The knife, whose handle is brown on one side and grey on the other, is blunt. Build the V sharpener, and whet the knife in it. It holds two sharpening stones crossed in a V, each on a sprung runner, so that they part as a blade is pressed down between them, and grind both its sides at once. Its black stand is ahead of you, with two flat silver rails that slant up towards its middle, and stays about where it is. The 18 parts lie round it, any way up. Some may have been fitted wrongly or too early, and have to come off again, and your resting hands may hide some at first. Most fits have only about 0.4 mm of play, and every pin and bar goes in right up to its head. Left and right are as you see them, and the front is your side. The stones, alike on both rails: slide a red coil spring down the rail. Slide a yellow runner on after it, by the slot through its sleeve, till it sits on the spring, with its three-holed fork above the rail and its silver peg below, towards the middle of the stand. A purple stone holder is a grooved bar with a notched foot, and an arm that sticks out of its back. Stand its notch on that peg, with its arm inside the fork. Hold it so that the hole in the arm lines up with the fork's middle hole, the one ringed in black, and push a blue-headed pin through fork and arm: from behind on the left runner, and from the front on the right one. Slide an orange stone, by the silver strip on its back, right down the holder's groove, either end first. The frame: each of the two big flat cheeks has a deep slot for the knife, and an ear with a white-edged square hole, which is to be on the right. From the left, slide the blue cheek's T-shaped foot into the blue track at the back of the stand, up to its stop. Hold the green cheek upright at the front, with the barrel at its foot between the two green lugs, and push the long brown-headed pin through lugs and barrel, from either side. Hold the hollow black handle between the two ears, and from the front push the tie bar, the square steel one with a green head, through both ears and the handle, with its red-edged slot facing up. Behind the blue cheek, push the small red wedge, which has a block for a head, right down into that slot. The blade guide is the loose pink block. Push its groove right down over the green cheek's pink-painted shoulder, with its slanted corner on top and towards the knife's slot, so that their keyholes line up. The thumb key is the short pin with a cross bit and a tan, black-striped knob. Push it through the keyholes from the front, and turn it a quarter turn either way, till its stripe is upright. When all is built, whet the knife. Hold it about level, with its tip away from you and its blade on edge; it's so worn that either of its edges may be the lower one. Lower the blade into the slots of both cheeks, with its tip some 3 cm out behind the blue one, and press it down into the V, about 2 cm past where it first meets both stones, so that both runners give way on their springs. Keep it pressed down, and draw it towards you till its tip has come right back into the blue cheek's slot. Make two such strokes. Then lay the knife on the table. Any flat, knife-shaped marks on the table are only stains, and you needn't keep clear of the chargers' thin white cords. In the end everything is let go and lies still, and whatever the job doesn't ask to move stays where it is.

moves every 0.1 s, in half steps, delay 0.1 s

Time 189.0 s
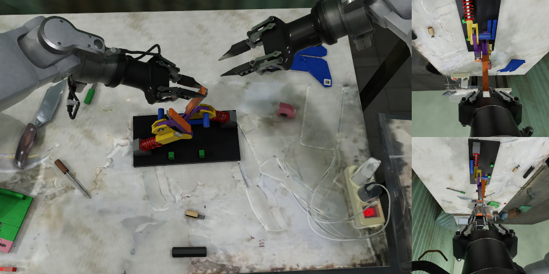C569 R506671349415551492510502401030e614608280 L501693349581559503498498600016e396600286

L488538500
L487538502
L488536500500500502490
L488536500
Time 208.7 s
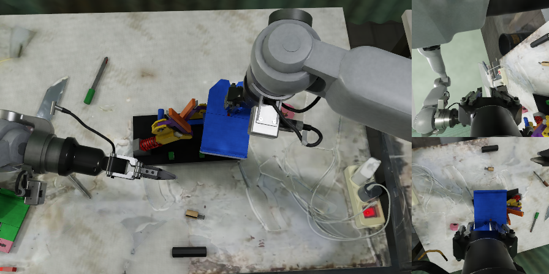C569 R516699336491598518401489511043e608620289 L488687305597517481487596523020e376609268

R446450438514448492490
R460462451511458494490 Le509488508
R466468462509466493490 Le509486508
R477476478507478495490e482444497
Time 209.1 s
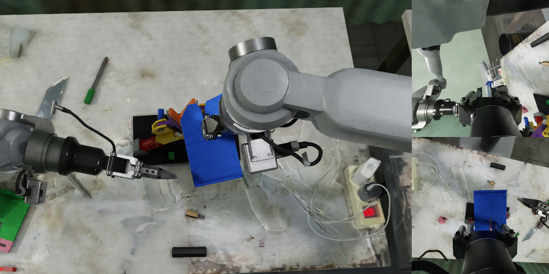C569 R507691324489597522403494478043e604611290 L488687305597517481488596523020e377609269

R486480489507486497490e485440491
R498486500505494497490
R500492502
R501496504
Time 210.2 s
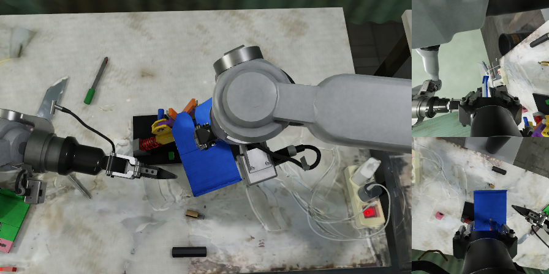C569 R505689321489597523405497469043e602604290 L488687305597517481487596523020e377608269

hold
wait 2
L511504498
L521508497500500498500
L536512490499502496500
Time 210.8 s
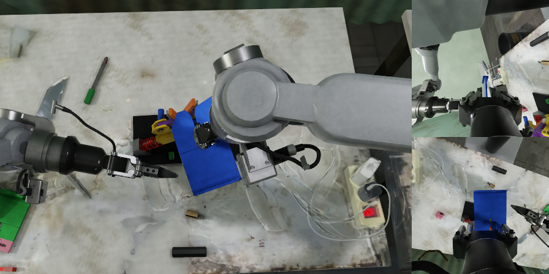C569 R505688321489597524405497469043e602604290 L489687306597517482488596524020e378608270

L547514486499504494500
L545512485
L539508488
L526504490
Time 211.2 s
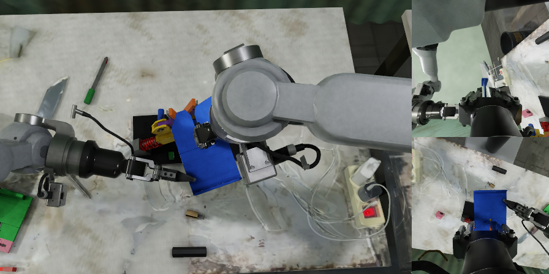C569 R505688321489597524405497469043e602604290 L496689304597514481490597524020e381611276

L520502491
L509502493500500500480
L505500495500500500480
L503500496498500500488
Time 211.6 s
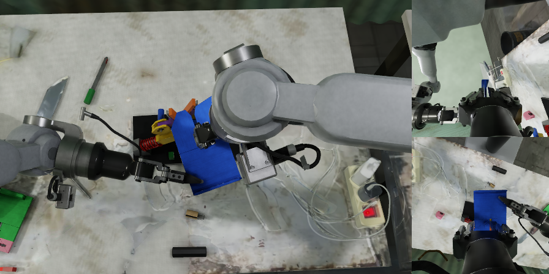C569 R505688321489597524405497469043e602604290 L499690303597514480491597524008e382611277

hold
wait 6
R500500500500500500514
R500500500500500500505
hold
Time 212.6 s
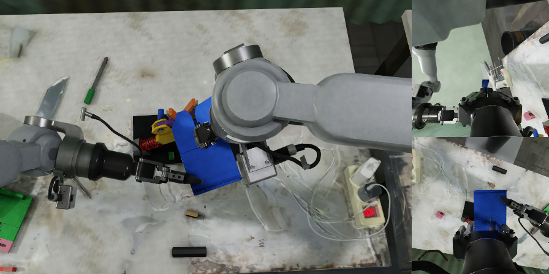C569 R505688321489596524405497469046e602604290 L500690303597514480490597523005e382612277

L500494502
L500494502
L500496502
R503490496 L500496502
R503476492 L500496502
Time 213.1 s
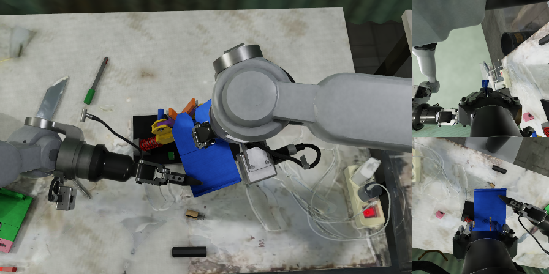C569 R505688321489597524405497469048e602603289 L500690303597514480490597523005e382612277

R508454489 L500496502
R508440487e508448467
R506450491e503444468
R505468495
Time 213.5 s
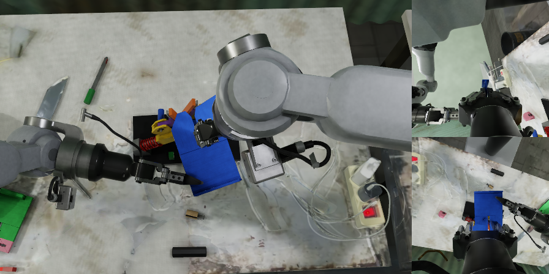C569 R506679319489597524405497469048e603597286 L500690303597514480491597523005e382612277

R505488497
R502496498
hold
hold
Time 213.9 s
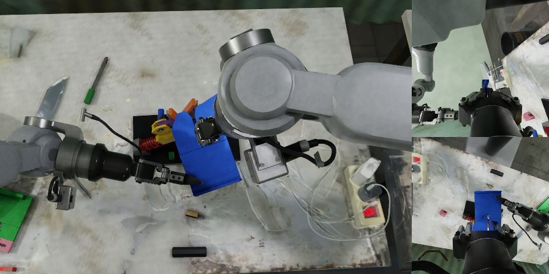C569 R506676318489596524405497469048e603594284 L500690303597514480491597523005e382611277

R513490498500500500465 L491492503502500500496
R521482495500500500465 L483484505504500501496
R536466490500500500475 L459466513510500502496
R547458486500500500492e536474443 L442454519512500502496
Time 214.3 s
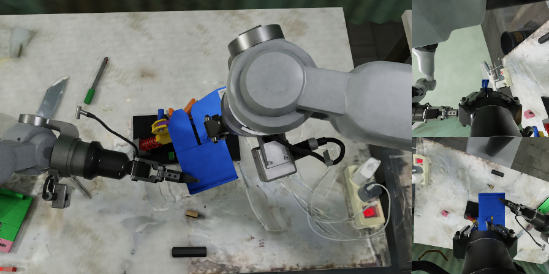C569 R509674318489597524405497469017e606593281 L497687303597515480490596525005e380610274

R575448486502506500500e554478422 L419446537522498502496
R598446482500510498500 L401446548528498505496
R614482487500518498500 L392458563534498506496
R617522494500524498500 L391470569539498507496
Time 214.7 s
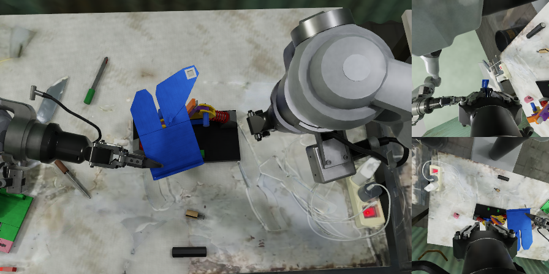C569 R526664315491597524403498474013e616593267 L480677309596519482489591540005e374605262

R593576500498524498500 L394494575543498507496
R563608509498524498500 L399508578545500508496e490518490
R534634506494522499500 L409530580545502510496e498526512
R516638511496520499500 L415542583545502510496
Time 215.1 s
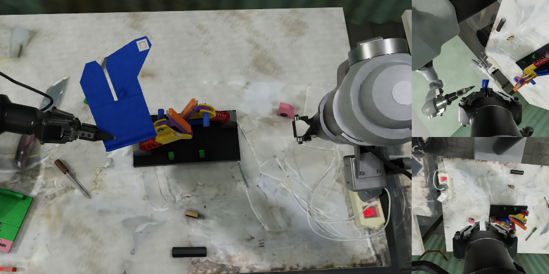C569 R543679318497596526400499493013e625604259 L460676322595529488486573567005e371606258

R498638514496518497500 L430562579545504512496
R485640514496518497500 L440572579545506512496
R473636518498516500500 L457588574542508513496
R466634521498516500500 L469598572540508513496
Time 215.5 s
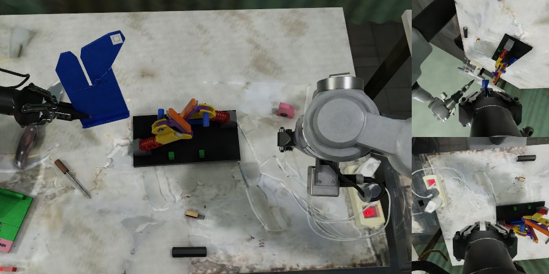C569 R541706323501596527400500507013e622610270 L447688337592538495486546588005e374612266

R453628524496516497500 L491608565536508512496
R443624527496514497500e429572597 L504616560534506512496
R436606528500512498500e429580583 L524620549531508511496
R434592521498512500500 L538620541527508511496
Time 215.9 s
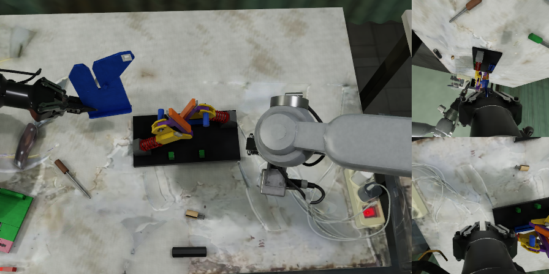C569 R531731329505596526402501517013e609619288 L446710349589547501489519598005e381622278

R437564522500508500500 L549610533521506508496
R446548519 L553600523517504505496e533564532
R463530514 L548580514511504504496e525556520
R474520508500502500500 L545560512508502501496
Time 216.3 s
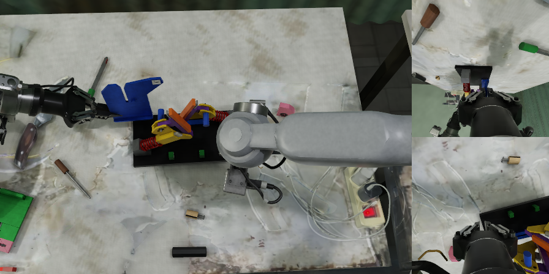C569 R519744333507596526402501522013e596628299 L455731354586551504494503600005e388633286

R489510504 L533538512
R496504499 L521526506504500503496
L507512507
L504504503e500510498
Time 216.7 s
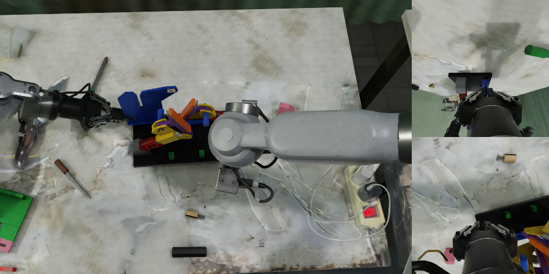C569 R517745334507596526403501523013e593630300 L460738356585552505494500600005e391638288

hold
L501500504
hold
hold
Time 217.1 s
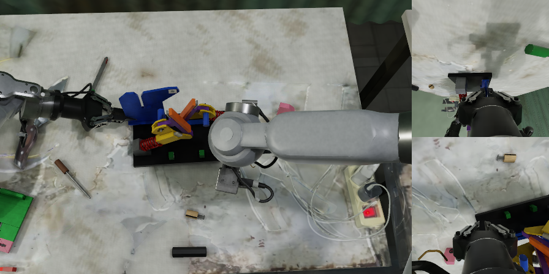C569 R517745334507596526403501523013e593630300 L461738356585552505495500600005e391638288

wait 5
R500508500
R500516500
R498518500
R498516500
R498512502 L504504501
